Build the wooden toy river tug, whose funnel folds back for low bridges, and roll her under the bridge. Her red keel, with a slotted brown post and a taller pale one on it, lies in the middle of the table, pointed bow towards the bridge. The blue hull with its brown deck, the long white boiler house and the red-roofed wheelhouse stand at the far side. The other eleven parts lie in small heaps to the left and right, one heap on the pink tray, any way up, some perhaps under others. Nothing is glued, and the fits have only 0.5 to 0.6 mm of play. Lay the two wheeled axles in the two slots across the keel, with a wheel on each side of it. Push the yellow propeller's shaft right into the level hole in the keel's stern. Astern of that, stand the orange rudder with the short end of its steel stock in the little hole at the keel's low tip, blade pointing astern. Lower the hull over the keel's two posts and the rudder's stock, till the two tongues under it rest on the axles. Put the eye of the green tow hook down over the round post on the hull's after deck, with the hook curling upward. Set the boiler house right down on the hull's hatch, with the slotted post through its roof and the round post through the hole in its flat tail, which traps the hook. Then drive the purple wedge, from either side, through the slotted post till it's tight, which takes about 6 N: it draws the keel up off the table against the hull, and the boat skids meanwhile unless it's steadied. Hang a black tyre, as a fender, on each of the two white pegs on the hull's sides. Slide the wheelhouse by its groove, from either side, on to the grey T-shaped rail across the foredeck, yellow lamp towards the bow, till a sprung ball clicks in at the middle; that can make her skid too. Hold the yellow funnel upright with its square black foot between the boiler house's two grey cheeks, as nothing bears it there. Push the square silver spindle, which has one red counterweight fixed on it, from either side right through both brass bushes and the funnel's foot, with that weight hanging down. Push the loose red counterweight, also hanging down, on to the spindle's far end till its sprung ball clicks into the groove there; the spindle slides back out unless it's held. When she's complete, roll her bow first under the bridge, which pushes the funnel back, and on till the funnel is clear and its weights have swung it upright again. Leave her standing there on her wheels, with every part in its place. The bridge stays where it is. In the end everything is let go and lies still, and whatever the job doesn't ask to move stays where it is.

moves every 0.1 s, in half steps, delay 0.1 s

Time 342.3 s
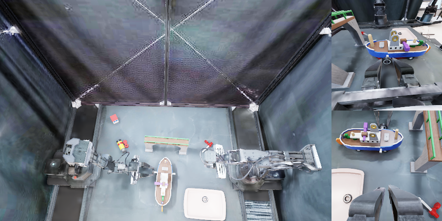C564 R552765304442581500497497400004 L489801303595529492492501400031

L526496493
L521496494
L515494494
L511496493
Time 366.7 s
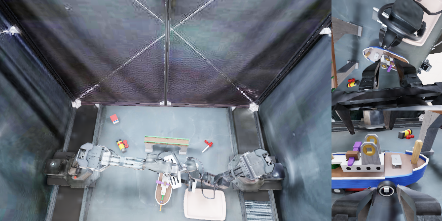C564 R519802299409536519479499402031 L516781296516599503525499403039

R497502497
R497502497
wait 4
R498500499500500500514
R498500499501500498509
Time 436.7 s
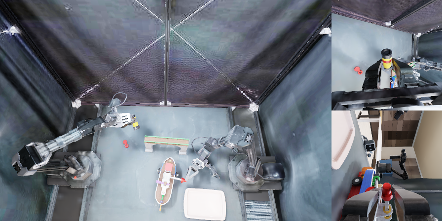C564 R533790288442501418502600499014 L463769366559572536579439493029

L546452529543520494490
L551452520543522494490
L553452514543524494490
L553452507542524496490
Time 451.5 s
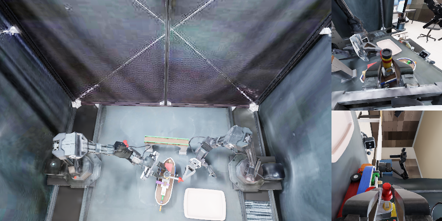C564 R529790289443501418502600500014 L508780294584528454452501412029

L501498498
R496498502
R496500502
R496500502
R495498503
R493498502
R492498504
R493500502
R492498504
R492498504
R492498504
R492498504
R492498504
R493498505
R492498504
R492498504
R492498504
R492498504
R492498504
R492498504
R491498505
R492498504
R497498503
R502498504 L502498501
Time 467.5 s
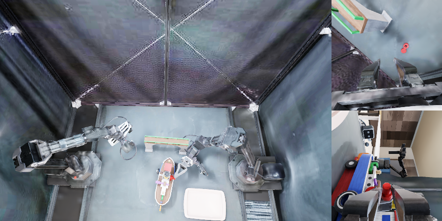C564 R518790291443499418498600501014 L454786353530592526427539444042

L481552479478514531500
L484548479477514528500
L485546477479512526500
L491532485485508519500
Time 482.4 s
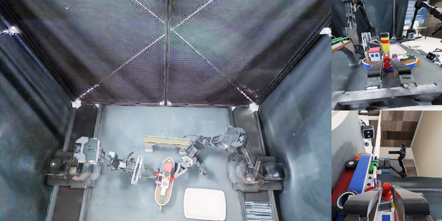C564 R518790291443499418498600501014 L494789298597501475475502403022

L514494496
L517494495
L518494497
L514494499
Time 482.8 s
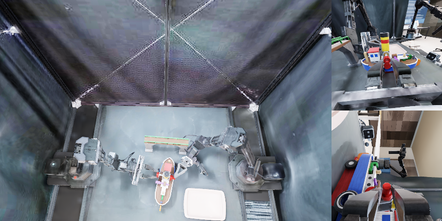C564 R518790291443499418498600500014 L495789297597502475475502403022

L513496497
L513496500
L511496499
L511496499
L511496499
L511496499
L511496499
L511494499
L511496499
L511496499
L511496499
L511496499
L511496499
L506496499
L502496501498500496490
L499494502498500493490
L495494503498500493490
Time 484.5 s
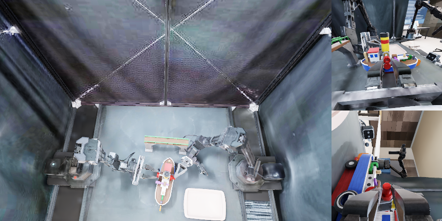C564 R518790291443499418498600501014 L496789297597501475475502403022

L496494502
L496496505
L496500505
L496502505
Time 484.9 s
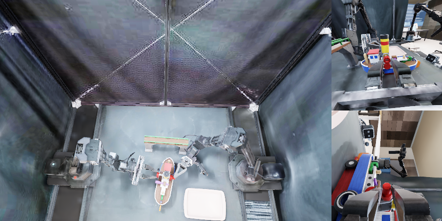C564 R518790292443499418498600501014 L495788297597498475475502403022

L500502503
L502502501
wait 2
L502502501
hold
L503502503
L505500504
L503498505
L502498504
L502496501
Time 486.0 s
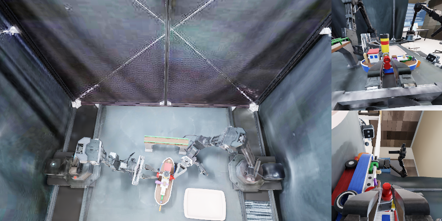C564 R517790292443499418498600501014 L496789297597499475475502403022

L503494500
L503494500
L503496497
L503496500
L501498498
L503498497
L503498497
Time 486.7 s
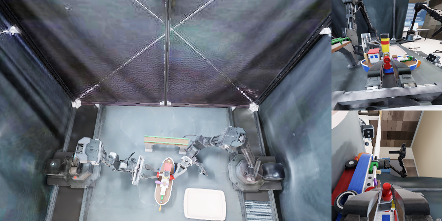C564 R517790292443499418498600501014 L496789297597499476476502403022

L507498498
L508500496
L507500498
hold
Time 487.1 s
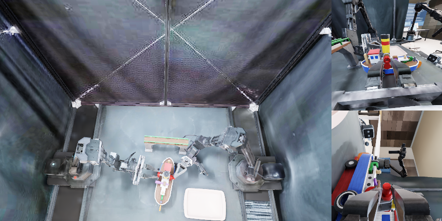C564 R517790292443499418498600501014 L497789297597498476476502403022

hold
hold
R496500502 L508500496
R493502502 L514500496
R494502501 L515502497
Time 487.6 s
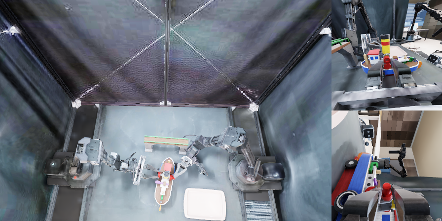C564 R517790292443499418498600501014 L498789297597498475475502403022

R494500501 L517502495
R494500501 L511502496
R496502502 L513502497498502499490
R496502502 L514502496
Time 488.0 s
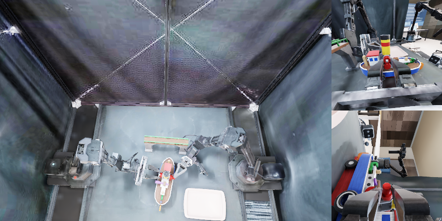C564 R517790292443499418498600500014 L500789297597498475475502403022

R494502501 L513502497
R493502502 L511502499
R492500504 L510502500
R493500502 L510502500
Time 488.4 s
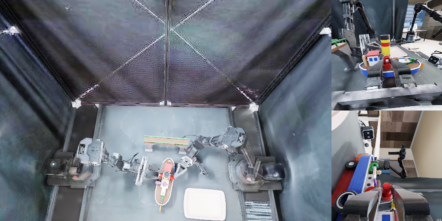C564 R518790291444499417498600500014 L500789296597497474474501403022

R492500504 L510502500
R492500504 L510502500
R492500504 L510502500
R492500504 L510502500
R492500504 L510502500
R492500504 L510502500
R492500504 L509502502
R491500505 L510502500
R493502505 L509502502
R492500504 L510502500
R492500504 L510502500
R496500502 L504502501
R499500502 L502500501
R499500502500502500516 L503500500500498500514
R499502502501502498516 L503500500500498500507
R500500500501502498512 L503500500500500500505
R503504497
R505504497
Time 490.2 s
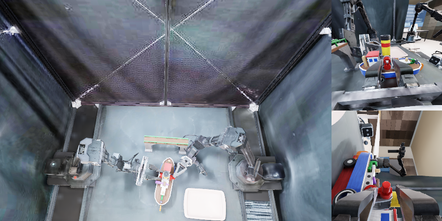C564 R517789292442498418497600500028 L501789296597497475475501403029

R507504495
R507504495
R510502503 L492502504
R514502509 L483500505
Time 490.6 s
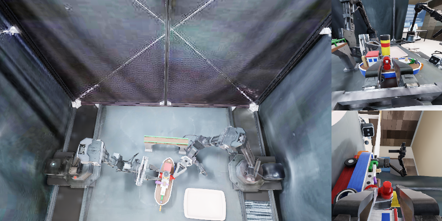C564 R517790292443499418497600501028 L501789296597497475475501403029

R519502518 L475502508
R520500524 L470502509
R520502524 L471502510
R517502517 L476502511
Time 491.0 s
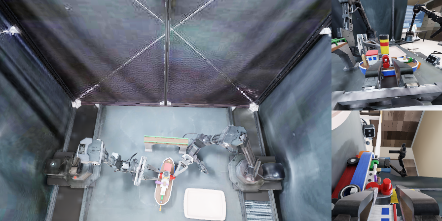C564 R519790295443500418497600502028 L498789296596497474474501404029

R518502507 L477500512
R517504504 L477500512
R518504507 L478498511
R519504505 L480500509
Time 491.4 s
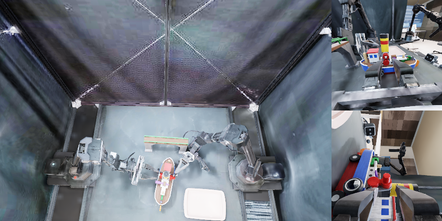C564 R520790298442500418497600502028 L495789297596497474474501404029

R514502501 L484498507
R512504494 L488500508
R510504490 L492500507
R509504489 L493498505
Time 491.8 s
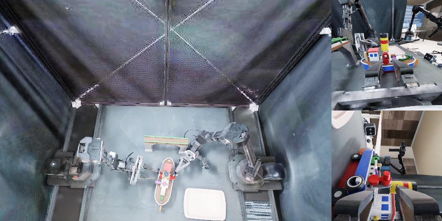C564 R521790300442500418497600502028 L493789297596497474474501404029

R509502492 L495498506
R510504490 L493500505
R506502492 L496498505
R504502495 L497496503
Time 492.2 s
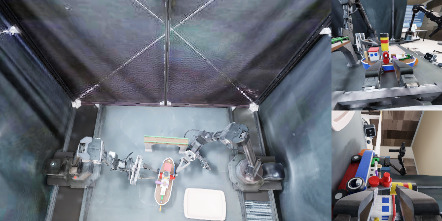C564 R522790299442500418497600502028 L493789298597497474474501403029

R503502497 L499496502
L499496502
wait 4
R505492491505496504500 L502468501499500494500
R511482483510492510500 L503438503500498487500
R512476482511492512500 L503434505499498486500
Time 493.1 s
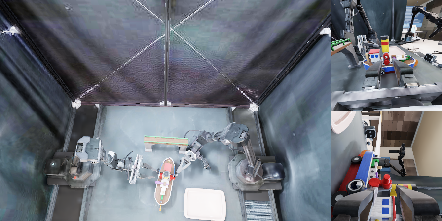C564 R523790299444500417496600502028 L492786298597495474474502403029

R514474480513492513500 L501432506497498487500
R515474479514490511500 L498428506497500487500
R516474477516490513500 L497420507496498486500
R511482483511494509500 L499448507496498492500
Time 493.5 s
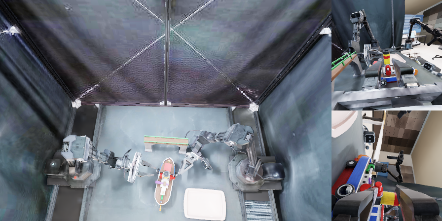C564 R526785296448502415489599509028 L492772299596485475475505403029

R511484483512494510500 L495450503496500492494
R514482483514492511500 L492440504496500489494
R518478478516490513500 L489426507496500486500
R511484486511494509500 L495454503496500492500
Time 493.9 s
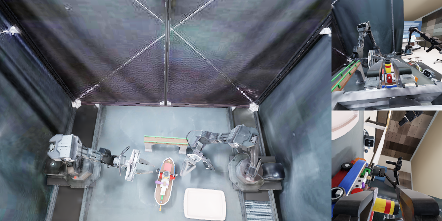C564 R528783293451505413483597515028 L490762299595479476476505403024

R513484484512494510500 L513458497494502498500
R518482481514492514500 L528450487490506502500
R518482478514492514500 L534444484490506502500
R516482480514492514500 L550450476489508507500
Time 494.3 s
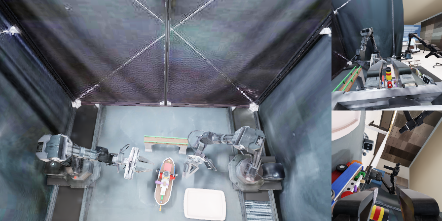C564 R531779290455508411474594522028 L491751300594475476476502403023

R515482481516492513500 L565458465487512513500
R517482483516490513500 L573462461486512517500
R517484483514490514500 L575466458485510519500
R515484484516490515500 L578470455485508521500
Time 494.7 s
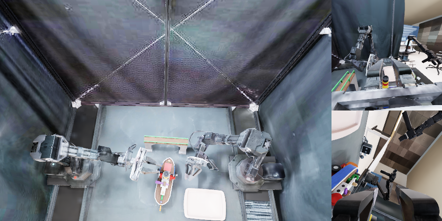C564 R534776287459512410465589528028 L501745296594481473471492405023

R513486484516492515500 L575476455484508523500
R513486484516492515500 L577488452486506527500
R514484483517492517500 L581494450485506529500
R511486486514492514500 L572496453487504526500
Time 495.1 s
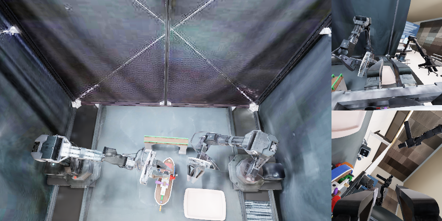C564 R537774285462516409456584533028 L511741291595490471470480407023

R514488486516490515500 L569496450487502526500
R517486485516490518500 L571494447485500529500
R513488487514492514500 L559496453488500524500
R513488487516492515500 L560496448487498526500
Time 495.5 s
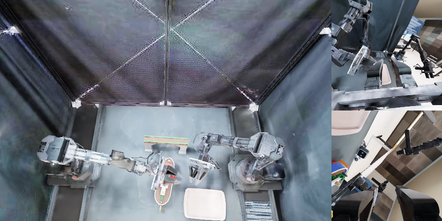C564 R540771282466522408445575538028 L524741283595506471475465410023

R515488484518490519500 L565496442485494529500
R512490489513492516500 L549494452488496521500
R510492490514492514500 L544500446487494523500
R512488489516490518500 L552506442486490527500
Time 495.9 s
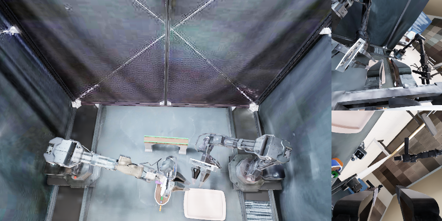C564 R543769280469526409436566540028 L532742276595519473485454412023

R513486487521488522500 L552510429484486533500
R513486487521488525500 L547510422482484535500
R512486489521488525500 L537510429489482530500
R512486489521488525500 L530512434489480530500
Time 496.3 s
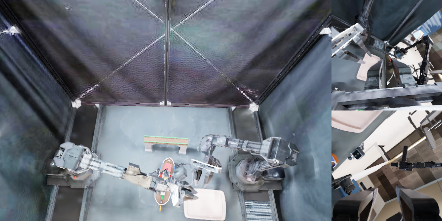C564 R546766278472533410426552542028 L540746267591537479504443418023

R510486490521488525500 L518516440489478530500
R509486492521488525500 L509520441489476530500
R508486493521488525500 L498520442487474528500
R507484495521488525500 L492518442489472527500
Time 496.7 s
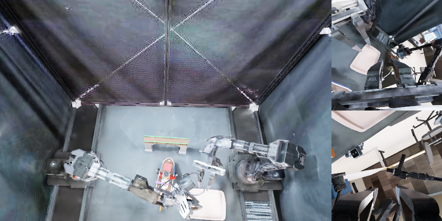C564 R550764276475540412416537541028 L543752258584553489528440425023

R504484495521486528500 L484518446491470524500
R501482496521486528500 L476520450494470523500
R500482497521486528500 L468522456496468525500
R498482499521488528500 L463522460497468523500
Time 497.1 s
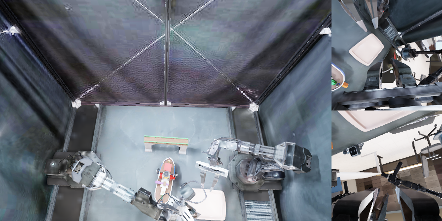C564 R553762275476547415409520536028 L539758251574567501553443437023

R498482499521488528500 L455524466498466522500
R496480499521486528500 L450526470501466521500
R496480499521486528500 L443528475504466521500
R494480501520486529500 L440532482506466521500
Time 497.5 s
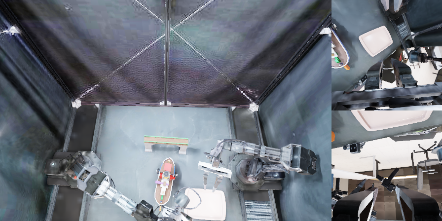C564 R555760274476554419405503530028 L531766246560579514573453451023

R496480502520488529500 L438536491509468520500
R495482503520488526500 L440532498511472519500
R490482502516492521500 L454520499510480513500
R487486503512494517500 L465514502510486510500
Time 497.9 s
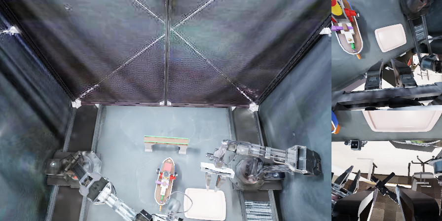C564 R557758274475559423403487521028 L520774246544585528587466464023

R487486503509494515500 L473512504509490508500
R486488504507494513500 L477512507508492506500
R485488503506496512500 L479510506506494505500
R485488503507498511500 L482508503506496505500
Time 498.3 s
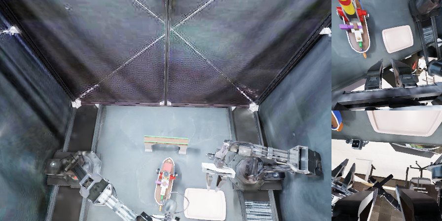C564 R557757274475561425403481517028 L516777248537586534591473468023

R485486503507498511500 L483504502505496504500
R485488503505498509500 L483504502505496504500
R485488503505498509500 L483504502505496504500
R483488502504496511500 L484502500506496502500
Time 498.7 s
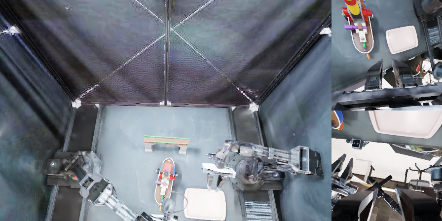C564 R558757274474562426404479516028 L514780250534587537592477469023

R483488502504498511500 L487500497
R489492501502498507500 L491498495
R489492501 L494494495
R490492502 L497492495
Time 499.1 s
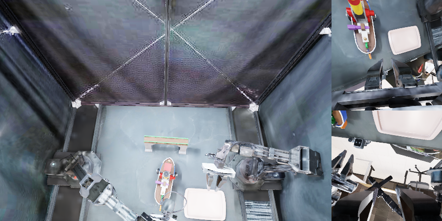C564 R557756274473563427404475514028 L513781250532587539593479470023

R492496501 L497492495
R494500501 L496490492
L497492495
L498494496
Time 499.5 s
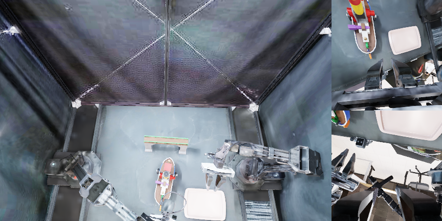C564 R556755274472563427404474513028 L512781250532586540593479470023

L501492498
L501494498
L501494498
L501496498
